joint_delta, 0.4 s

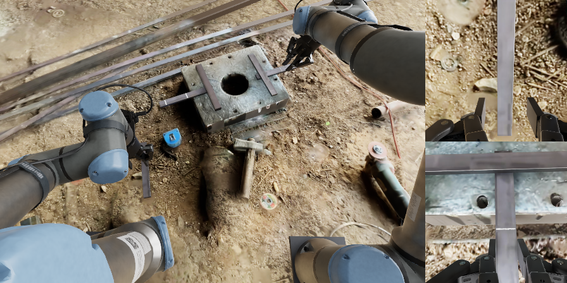R joints -88 -138 -71 -72 118 -113, 713 -278 88, -19 46 -87, 92 38 0, 25. L joints -72 -83 -148 -45 91 4, 290 256 88, -11 -2 -99, 22 -98 0, 46. Camera 56 11 831, 40 0 -92, 2 -100 1

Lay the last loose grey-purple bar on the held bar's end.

R500500500500500500475 L488348536543503491501
